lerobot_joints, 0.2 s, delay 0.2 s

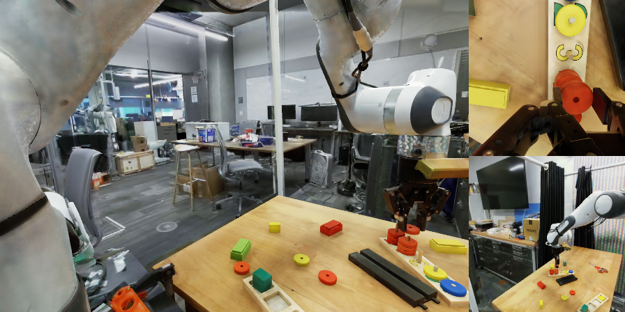R joints -20 44 6 -89 -6 132 -60, 681 -179 85, 0 -1 -100, -75 66 -1, 35. Camera 43 -293 366, 64 74 -20, 76 -65 -3
{"j1.pos": -19.9, "j2.pos": 43.6, "j3.pos": 6.2, "j4.pos": -88.8, "j5.pos": -6.2, "j6.pos": 131.6, "j7.pos": -60.3, "grip.pos": 41}

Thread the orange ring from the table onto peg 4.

{"j1.pos": -20.0, "j2.pos": 45.4, "j3.pos": 6.5, "j4.pos": -87.4, "j5.pos": -5.9, "j6.pos": 131.8, "j7.pos": -61.7, "grip.pos": 1}
